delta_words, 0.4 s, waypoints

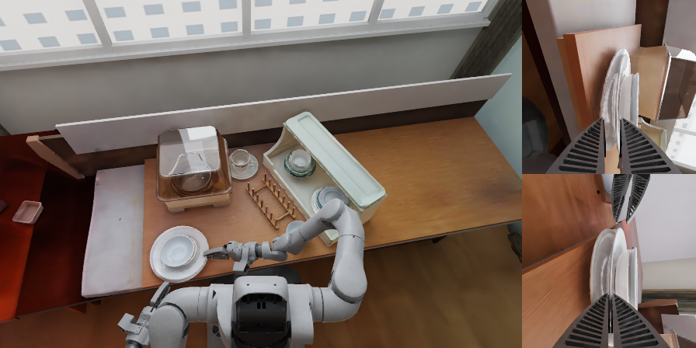R -204 1362 462, -94 34 5, -33 -93 16, 2. L -357 1357 321, 24 33 91, -2 -94 34, 22. Camera 1414, 2 84 55, 100 -3 0

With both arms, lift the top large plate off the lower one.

R tipaway 0 close 2 L right 9 away 39 tipnear 1 open 1
